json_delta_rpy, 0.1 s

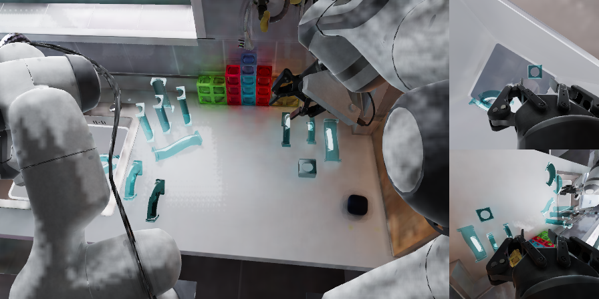R 469 -53 401, 0 57 -82, 18 81 56, 64. L 345 641 83, -23 -9 -97, -48 88 3, 69. Camera -106 -12 1117, 53 11 -84, 10 -99 -6

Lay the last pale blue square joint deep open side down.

{"left": {"position": {"x": 1.6, "y": 0.1, "z": -5.2}, "rotation": {"roll": -1.3, "pitch": 0.0, "yaw": 0.5}, "grip": 0.80}}
